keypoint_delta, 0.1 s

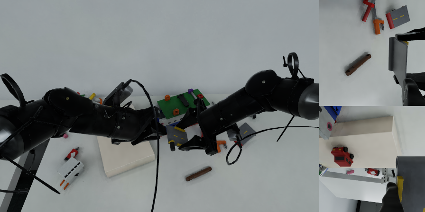R 49 423 287, -69 72 3, 9 12 -99, 51. L -12 373 268, 69 67 29, 71 -71 -4, 15. Camera 585, -2 73 68, 100 3 0

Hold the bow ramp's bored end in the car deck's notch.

R497494499501501463493492545 L500500500503497500497503500
